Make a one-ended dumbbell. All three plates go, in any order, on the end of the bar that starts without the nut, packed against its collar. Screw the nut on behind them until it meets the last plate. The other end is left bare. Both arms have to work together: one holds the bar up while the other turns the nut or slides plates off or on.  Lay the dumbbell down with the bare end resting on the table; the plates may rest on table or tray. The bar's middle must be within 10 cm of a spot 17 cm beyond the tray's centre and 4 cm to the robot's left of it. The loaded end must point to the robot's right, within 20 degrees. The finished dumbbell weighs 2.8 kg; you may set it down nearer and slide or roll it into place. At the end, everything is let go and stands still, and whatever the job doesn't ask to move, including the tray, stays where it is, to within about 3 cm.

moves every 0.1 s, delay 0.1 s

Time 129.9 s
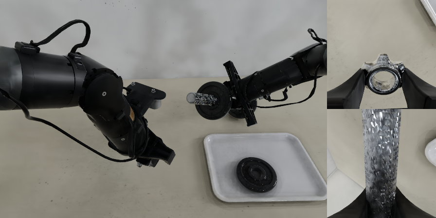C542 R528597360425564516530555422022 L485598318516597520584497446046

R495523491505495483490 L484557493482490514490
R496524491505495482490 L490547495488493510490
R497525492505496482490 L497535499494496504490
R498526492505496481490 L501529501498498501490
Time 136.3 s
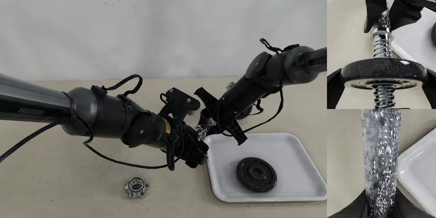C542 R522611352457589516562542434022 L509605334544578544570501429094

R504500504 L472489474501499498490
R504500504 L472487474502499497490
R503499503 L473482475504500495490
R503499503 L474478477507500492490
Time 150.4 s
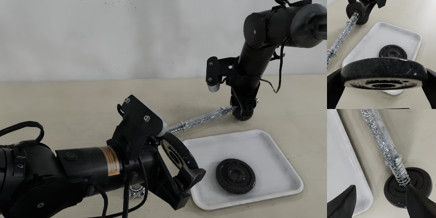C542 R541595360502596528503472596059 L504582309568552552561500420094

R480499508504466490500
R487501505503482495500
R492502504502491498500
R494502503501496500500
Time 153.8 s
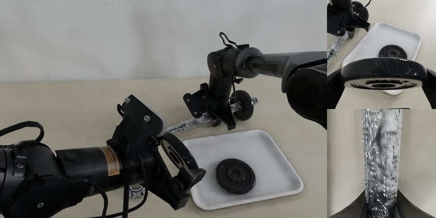C542 R533621370505598518464486592021 L504582309568552552561500420094

R503474503505500505490
R502467504505500506490
R501460505507502507490
R500454507508503507490
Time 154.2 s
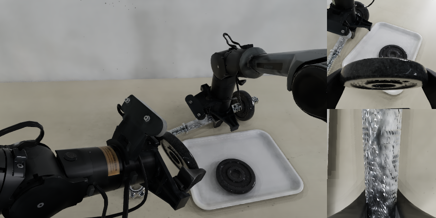C542 R534621369503598517460485590021 L504582309568552552561500420094

R499447509510504508490
R497443512511504508490
R495439515513503508490
R494440517514502507490
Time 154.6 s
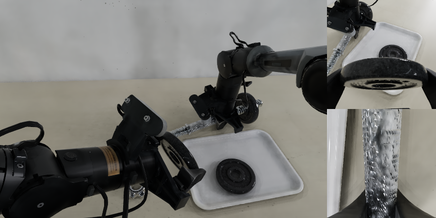C542 R535621366500599515462486592021 L504582309568552552561500420094

R494440519514501507490
R494441521515501506490
R494442523515501505490
R494442523515501505490
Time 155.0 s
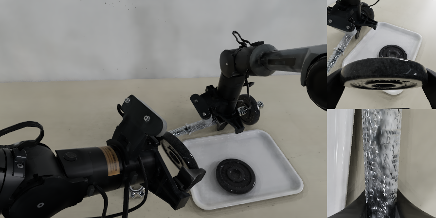C542 R535620364498599514464487592021 L504582309568552552561500420094

R494442523515501505490
R494442523515501505490
R494445522514501504490
R495453519512501504490
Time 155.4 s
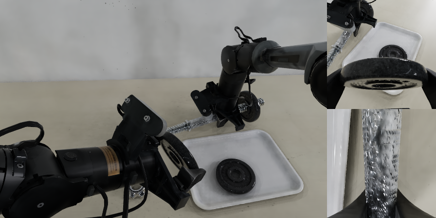C542 R535616366497598517464483592021 L504582309568552552561500420094

R496467512509501503490
R498483506505500501490
R500497501
R500504500
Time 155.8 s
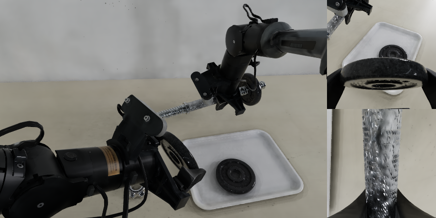C542 R534605370494596526465473590021 L504582309568552552561500420094

R500504500
R500504501
R500503501
R500502501
hold
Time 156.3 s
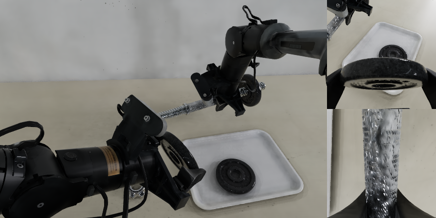C542 R534606370494596526465474590021 L504582309568552552561500420094

hold
hold
hold
R500500499500502500490
R500500497499504500490
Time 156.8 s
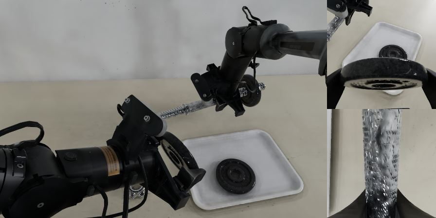C542 R534606370494596526465474590021 L504582309568552552561500420094

R503499490498513501490
R505498484498520501490
R507496476497529501490
R508494472497535502490
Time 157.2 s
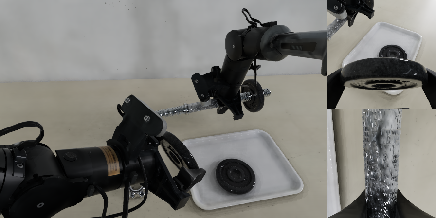C542 R535607367498597525480475595021 L504582309568552552561500420094

R508493470497538502490
R508493469497539502490
R509496468495539502490
R510499468493539502490
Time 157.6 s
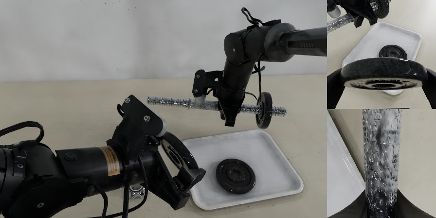C542 R537604359506597522522477595021 L504582309568552552561500420094

R510501468492540502490
R510503469491541503490
R510504468490541504490
R510505467490541505490
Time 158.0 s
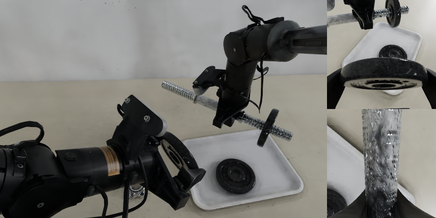C542 R539603353510598515563482576021 L504582309568552552561500420094

R509505467489541506490
R509506467488542507490
R509506470487542509490
R507506471487542511490
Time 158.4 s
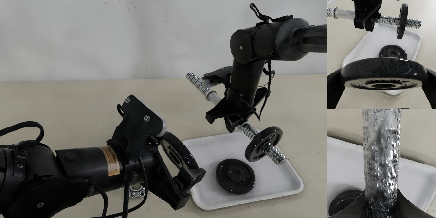C542 R540603347506600506591492541021 L504582309568552552561500420094

R505506473487541513490
R503506474488540514490
R501507476490540515490
R499507478491540516490
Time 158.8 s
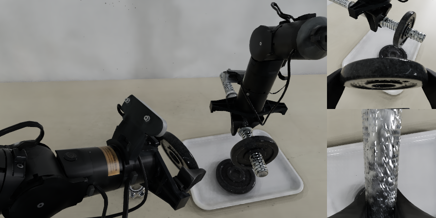C542 R542603343494600500600506496021 L504582309568552552561500420094

R497507480493539517490
R496506482494537517490
R495505484494530518490
R494504487494524518490
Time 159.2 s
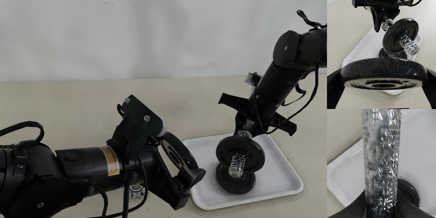C542 R543603339479598506587521455021 L504582309568552552561500420094

R493503489495518518490
R491503491495514518490
R490502492496512519490
R490502492496511520490
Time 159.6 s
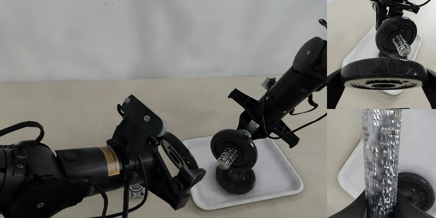C542 R543602339466593512570534438021 L504582309568552552561500420094

R489501492496512520490
R489500492496512520490
R488499492497512521490
R487498493498512522490
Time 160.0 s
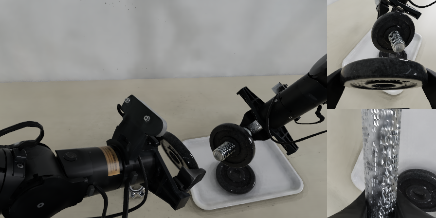C542 R543602339454587520555545429021 L504582309568552552561500420094

R487498493498511521490
R486497494498510520490
R486497493497507516490
R486497493497503514490
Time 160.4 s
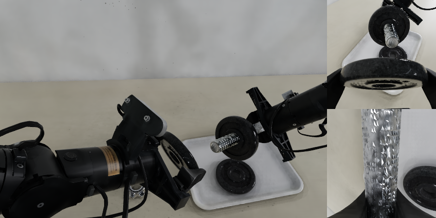C542 R543602339447580529538553424021 L504582309568552552561500420094

R486497493497500511490
R485498491497498510490
R483498490496497510490
R484498490496496510490
